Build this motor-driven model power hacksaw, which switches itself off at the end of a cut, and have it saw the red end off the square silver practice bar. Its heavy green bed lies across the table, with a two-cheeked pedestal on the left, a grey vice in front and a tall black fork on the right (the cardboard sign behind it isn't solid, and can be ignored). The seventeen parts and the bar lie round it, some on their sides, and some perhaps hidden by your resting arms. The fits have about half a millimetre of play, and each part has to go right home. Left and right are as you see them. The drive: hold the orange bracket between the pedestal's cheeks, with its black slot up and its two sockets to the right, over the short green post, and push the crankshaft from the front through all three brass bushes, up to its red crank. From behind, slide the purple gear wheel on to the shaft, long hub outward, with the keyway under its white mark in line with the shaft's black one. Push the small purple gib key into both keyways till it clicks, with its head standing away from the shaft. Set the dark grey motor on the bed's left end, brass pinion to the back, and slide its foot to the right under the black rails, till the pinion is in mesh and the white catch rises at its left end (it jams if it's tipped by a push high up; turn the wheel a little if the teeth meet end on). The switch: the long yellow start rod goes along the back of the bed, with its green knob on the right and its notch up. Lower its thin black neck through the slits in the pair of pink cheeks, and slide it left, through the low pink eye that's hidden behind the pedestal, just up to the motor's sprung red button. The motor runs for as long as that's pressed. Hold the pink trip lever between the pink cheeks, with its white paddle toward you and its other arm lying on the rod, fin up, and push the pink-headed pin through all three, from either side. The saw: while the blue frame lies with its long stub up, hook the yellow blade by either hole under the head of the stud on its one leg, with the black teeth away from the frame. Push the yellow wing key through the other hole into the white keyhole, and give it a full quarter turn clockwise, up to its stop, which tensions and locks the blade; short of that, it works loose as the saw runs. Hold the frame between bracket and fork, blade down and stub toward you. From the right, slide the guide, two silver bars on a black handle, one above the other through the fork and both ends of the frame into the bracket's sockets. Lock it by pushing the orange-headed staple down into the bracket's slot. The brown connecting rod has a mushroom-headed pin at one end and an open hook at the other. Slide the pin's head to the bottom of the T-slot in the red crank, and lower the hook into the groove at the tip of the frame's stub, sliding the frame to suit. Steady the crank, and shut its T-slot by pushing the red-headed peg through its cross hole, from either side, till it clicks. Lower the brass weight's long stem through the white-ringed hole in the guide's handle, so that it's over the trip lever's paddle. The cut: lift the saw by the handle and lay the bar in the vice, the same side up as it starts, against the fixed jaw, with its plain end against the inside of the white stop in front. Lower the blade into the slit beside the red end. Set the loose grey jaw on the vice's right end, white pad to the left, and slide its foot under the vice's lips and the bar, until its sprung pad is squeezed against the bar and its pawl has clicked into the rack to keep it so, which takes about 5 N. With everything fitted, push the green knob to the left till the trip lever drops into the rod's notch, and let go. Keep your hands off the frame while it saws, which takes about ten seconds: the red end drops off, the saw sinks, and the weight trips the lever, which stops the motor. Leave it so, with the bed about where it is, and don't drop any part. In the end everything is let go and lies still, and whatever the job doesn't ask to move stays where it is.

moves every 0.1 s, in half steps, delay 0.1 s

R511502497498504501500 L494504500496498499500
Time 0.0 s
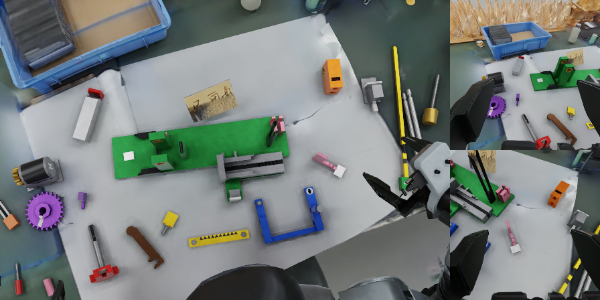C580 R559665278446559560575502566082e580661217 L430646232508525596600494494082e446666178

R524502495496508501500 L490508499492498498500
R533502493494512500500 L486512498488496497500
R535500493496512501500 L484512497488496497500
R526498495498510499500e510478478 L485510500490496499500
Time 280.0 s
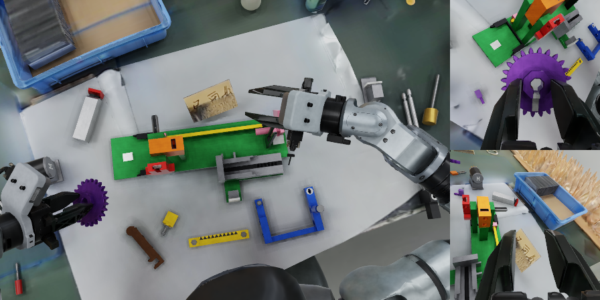C580 R503650295409534525515472595027e580633252 L441665259560570537577461449027e429631202

R487494488509488496500 L535478502503510484490
R489494488509488496500 L536476504503508484490
R489498488507488498500 L532478503502508486490
R487496488507488498500 L535478502504508487490
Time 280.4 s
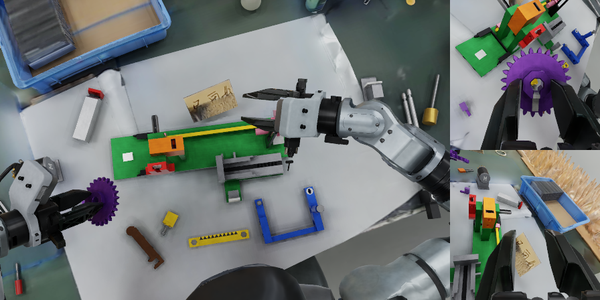C580 R501649293408534520507466594027e579633253 L447662260567565535571456445027e428632203

R486496490509488496500 L535478502504508487490
R487496488509486496500 L537476502504508485490
R487498486509486496500 L535478502503508484490
R487496488509486496500 L535476502504510485490
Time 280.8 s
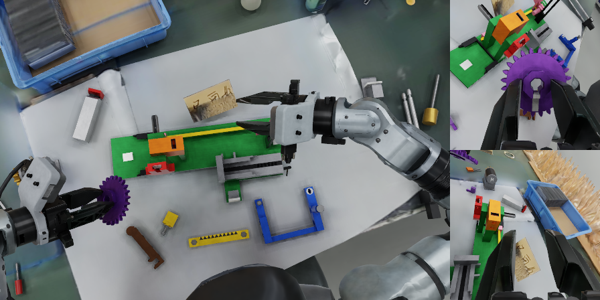C580 R499648290407535515499460592027e578634254 L452659260573560533565452442027e428633204

R490496491507490498500 L527482501503508488490
R488496490509488498500 L527482501503508488490
R485498485509484496500 L531480501504508487490
R482494484514482496500 L535476502504508485490
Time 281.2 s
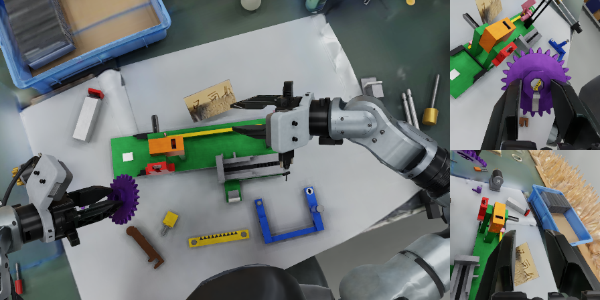C580 R497647288407536509492455589027e578634255 L456657260578555530560449438027e428634205

R485496485512484495500 L533478501504508485490
R482496482514482494500 L523484500503506490490
R479496479516478494500 L513488499502504494490
R478496481516478494500 L508492500
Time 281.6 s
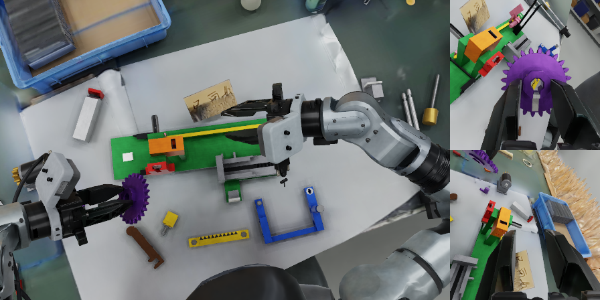C580 R494646285407538502481448583027e576635258 L460655260582550528555446436027e428634206

R480498482516476494500 L506494500
R479498479517476492500 L506494500e501492498
R479500479517478492500 L504494499
R479500479517478492500 L504496499
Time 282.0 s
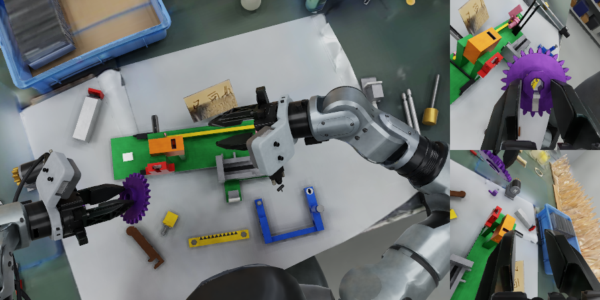C580 R490644280409541492466439572027e572636261 L460654260582549528554446435027e428634206

R479500479517476492500 L504498499
R478498481516478494500 L504496501
R479500479516478494500e472510519 L504494501
R479500479519476493500 L504494501
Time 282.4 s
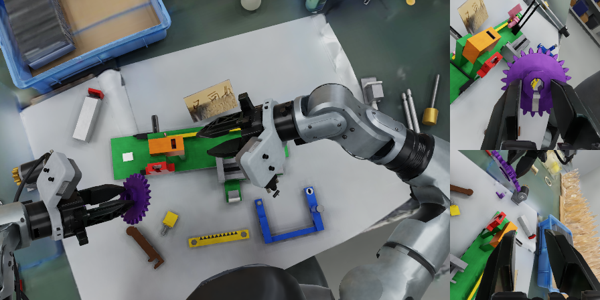C580 R487644277412545485456434561027e568636264 L460655260582549528554446436027e428633206

R480498482518478495500 L504496499
R480494484520478495500 L504496499
R479502479517478492500 L504496499
R479502479517478492500 L504496499
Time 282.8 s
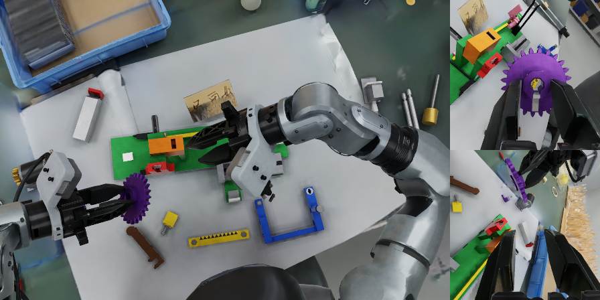C580 R483643273416550478446429546027e563637267 L460654260582549528554446436027e428633206

R487504488510486495500 L504496499
R489504488510486495500 L504496499
R485502487510486495500 L502496499
R482500484512484495500 L502496501
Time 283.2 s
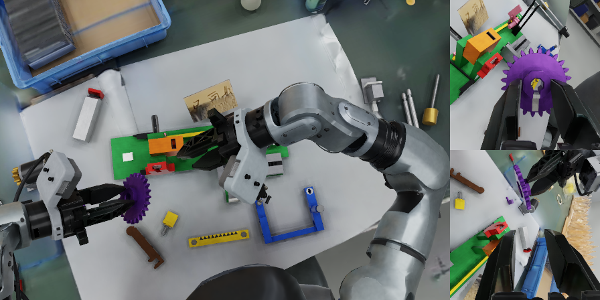C580 R481643271420554474440428535027e560636269 L461654260582549528554446436027e428633206

R485502485512484495500 L504496499
R489502488509488496500 L504496499
R488502490507488496500 L502496501
R488502490507488496500 L502496499
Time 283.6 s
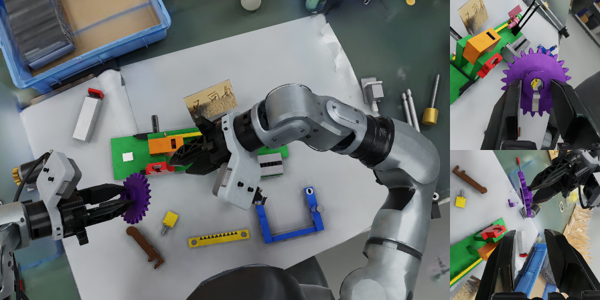C580 R479644269423557471436427525027e556636270 L461654260582549528554446436027e428633206

R488502490507488496500 L504496499
R490502491507490496500 L504496501
R490502491507492498500 L504496501
R490502491507492498500 L504496499
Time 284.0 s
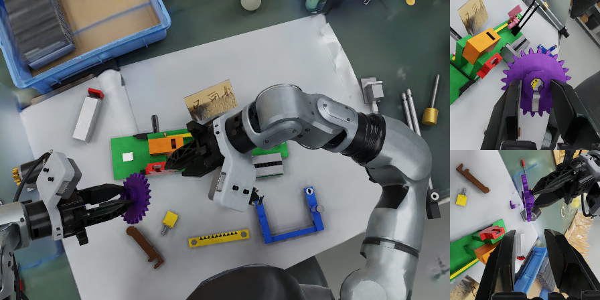C580 R477644267426560469434427518027e553635271 L461654260583549528554446435027e428633206

R490502491507492498500
R492500491505492497500
R492502491505492497500 L502496499
R492504491505492497500 L502496499
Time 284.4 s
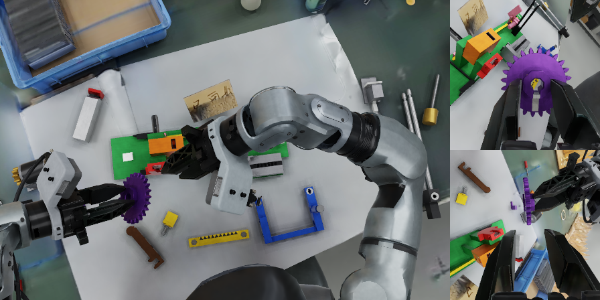C580 R476644266427561469433427513027e552635272 L461654260583549528554446435027e428633206

R492504491505492497500
R491504493505494497500
R490504493505492497500 L502496499
R490504491505492497500
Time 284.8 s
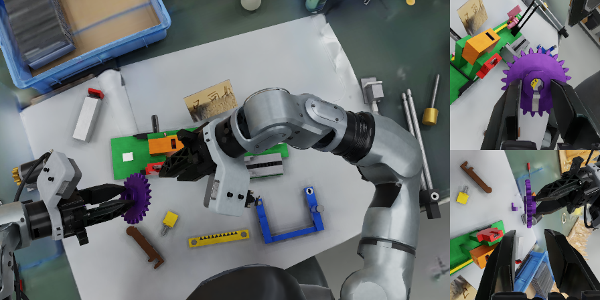C580 R476645265429563468432427509027e550635272 L461654260583549528554446435027e428633206

R492504491505492497500
R493504494505494497500
R495502494
R495500496
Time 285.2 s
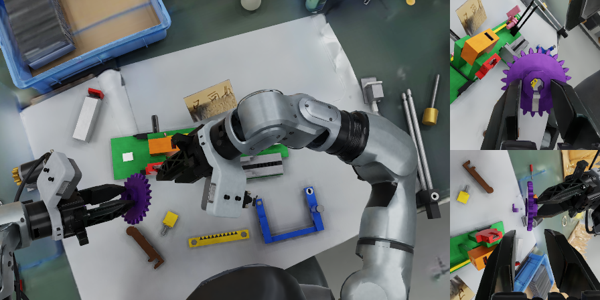C580 R475645265431564467431428505027e549635272 L461654260583548527553445435027e428633206

R497500495
R497500497
R497500497
R497500497
R497500497
R497500497
R497500497
R497500497
R497500497
R497500497
R497500497
R497500497
R497500497
R497500497
R497500497
R497500495
R497500497
R497500497
R497500497
R497500497
R497500497
R497500497
R497500497
R495502496
R491504495
R491504495
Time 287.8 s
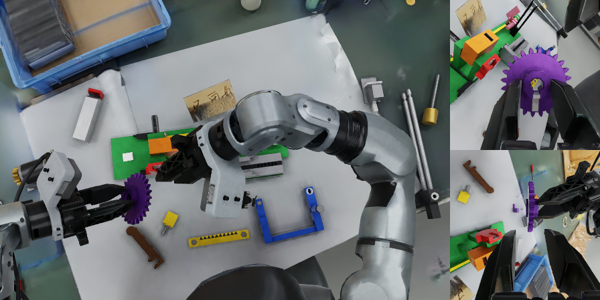C580 R474646264431565467431428504027e548635272 L461654260583548528553445435027e428633206

R489504495
R491504495
R489504495
R491502495
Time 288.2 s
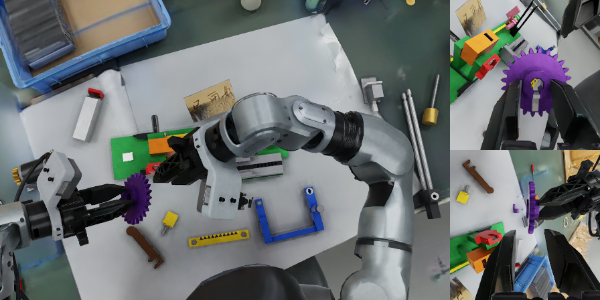C580 R473647264431565467430428504027e548635272 L461654260583548528553445435027e428633206

R491504495501500502500
R491504495
R491504493
R491506493
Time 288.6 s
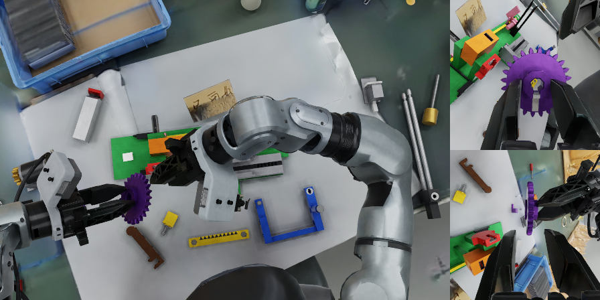C580 R472647264430564468431427504027e547636272 L461654260583548528553445435027e428633206

R491508493
R491508493
R493506494
R493506494
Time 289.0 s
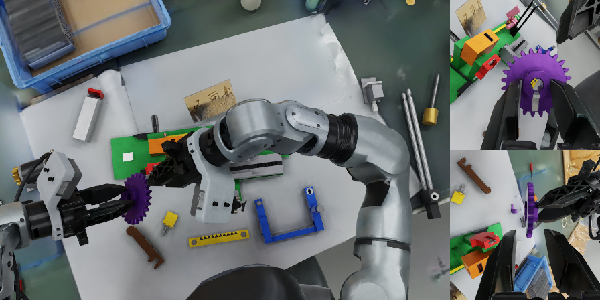C580 R471648263430564468431427504027e547636272 L461654260583548528553445435027e428633206

R493508494
R491508493
R491508493
R491508493
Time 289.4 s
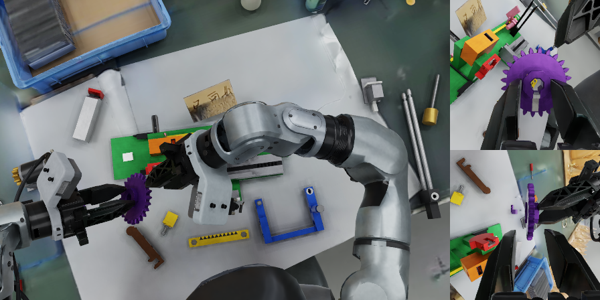C580 R470649263430564468431427504027e546636273 L461654260583548528553445435027e428633206

R491508495
R493506496
R493506496
R493506496
